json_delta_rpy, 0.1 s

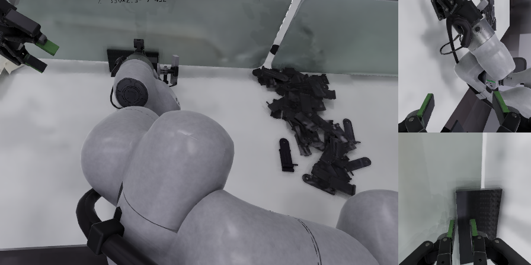R 683 54 74, 86 -2 -51, -51 0 -86, 27. L 493 241 233, -21 -80 -57, -23 -52 82, 90. Camera -3 20 742, 51 -16 -84, -8 -99 14

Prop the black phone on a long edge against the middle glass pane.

{"right": {"position": {"x": 0.0, "y": 0.0, "z": -0.4}, "rotation": {"roll": 0.1, "pitch": 0.2, "yaw": 0.1}}, "left": {"grip": 1.00}}
